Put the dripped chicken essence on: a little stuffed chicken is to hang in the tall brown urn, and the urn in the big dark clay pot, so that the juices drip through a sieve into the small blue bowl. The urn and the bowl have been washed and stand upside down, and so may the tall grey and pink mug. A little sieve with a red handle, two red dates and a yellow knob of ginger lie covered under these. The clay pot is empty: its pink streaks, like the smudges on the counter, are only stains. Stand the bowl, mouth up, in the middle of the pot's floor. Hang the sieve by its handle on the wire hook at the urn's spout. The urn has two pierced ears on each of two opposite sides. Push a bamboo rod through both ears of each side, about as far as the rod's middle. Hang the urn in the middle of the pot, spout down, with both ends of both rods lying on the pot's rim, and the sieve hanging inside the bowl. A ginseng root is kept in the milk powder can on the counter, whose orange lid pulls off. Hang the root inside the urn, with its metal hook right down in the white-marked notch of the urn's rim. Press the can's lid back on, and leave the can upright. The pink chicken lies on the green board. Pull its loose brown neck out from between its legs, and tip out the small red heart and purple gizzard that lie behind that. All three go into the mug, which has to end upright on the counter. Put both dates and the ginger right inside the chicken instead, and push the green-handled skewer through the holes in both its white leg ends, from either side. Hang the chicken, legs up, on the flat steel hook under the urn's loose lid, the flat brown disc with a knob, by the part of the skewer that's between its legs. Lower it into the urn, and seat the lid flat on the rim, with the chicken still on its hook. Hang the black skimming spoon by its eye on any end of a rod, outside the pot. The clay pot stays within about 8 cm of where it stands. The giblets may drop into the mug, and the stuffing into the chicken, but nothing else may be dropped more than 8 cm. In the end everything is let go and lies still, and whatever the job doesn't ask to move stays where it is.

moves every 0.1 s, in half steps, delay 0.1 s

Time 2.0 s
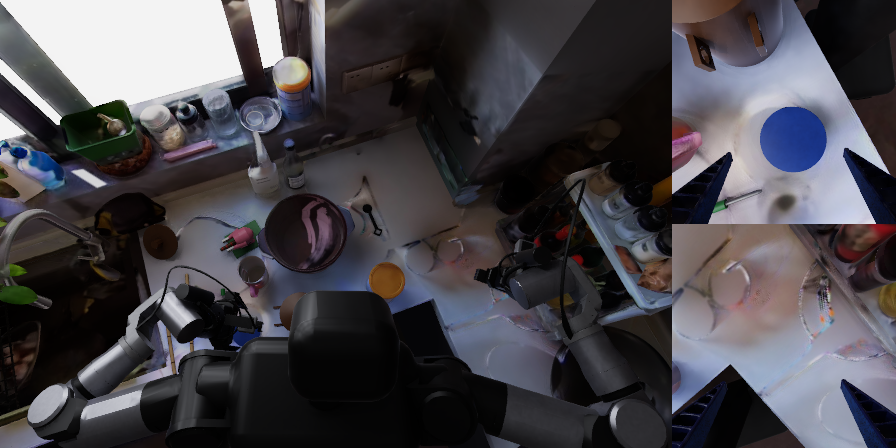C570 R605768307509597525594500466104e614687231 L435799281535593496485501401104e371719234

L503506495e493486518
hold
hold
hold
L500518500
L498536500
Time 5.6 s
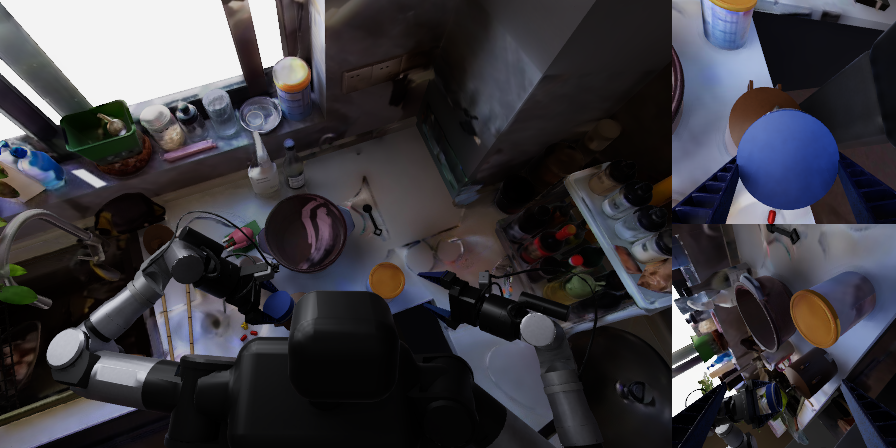C570 R549759303430552549520580443104e604713207 L465769293573563474506456410082e374722262

R398482499507520558500 L590448544472478473490
R398482501505520558500 L592450544472480473490
R400480509505520558500 L594456544473480475490
R401482514505520558500 L596460543473480475490
R423486514505514546500 L598470545471480473490e560564525
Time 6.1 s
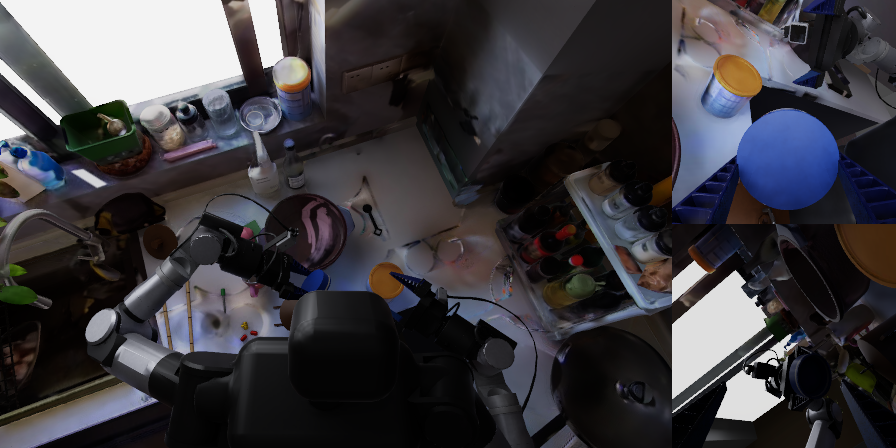C570 R525755304425510565467579449104e586733197 L489757304590537478509433426082e384735272

R446492514502510532500 L598478545471480473490e566568518
R473496507501504516500 L576488535478484480490
R490500502 L553494525485488485490
L527498513493494493490
L509502502
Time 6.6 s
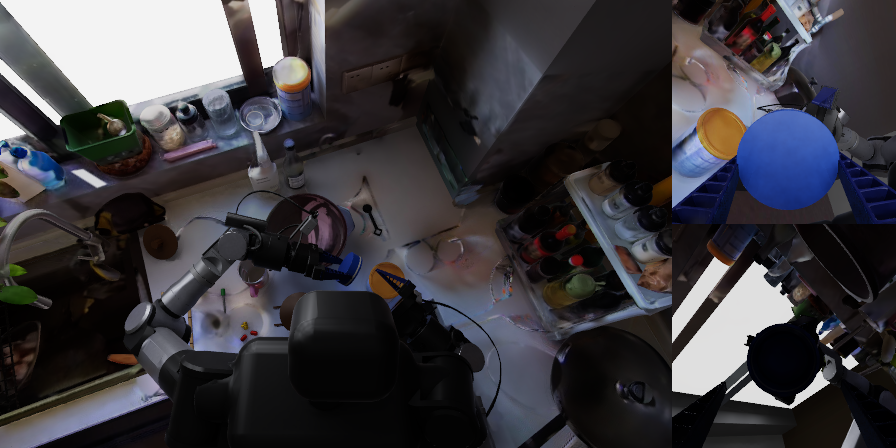C570 R516754306428495570449572453104e574742196 L508753313598516486505419441082e396747277

hold
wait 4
R490496512
R478494524500502500500
R471492530
R471494528
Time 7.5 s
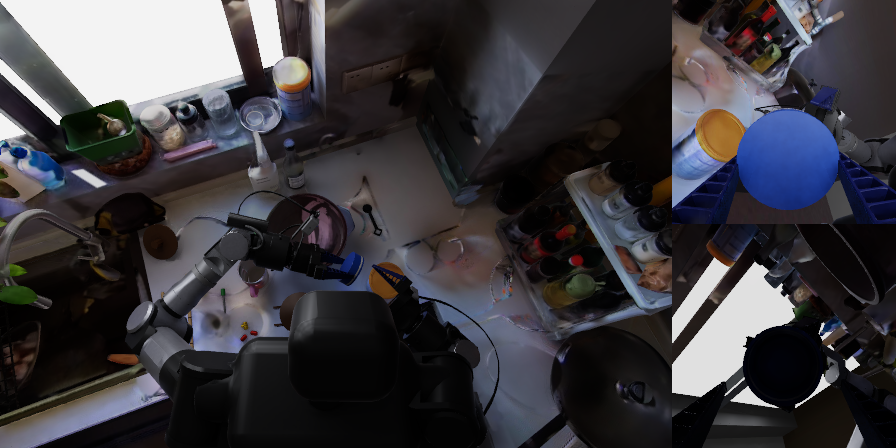C570 R513753309429495570449572453104e575744198 L509753313598516486505419442082e397747277

R472494526
R474496523
R481496516
R488498510
R495500505500500498460
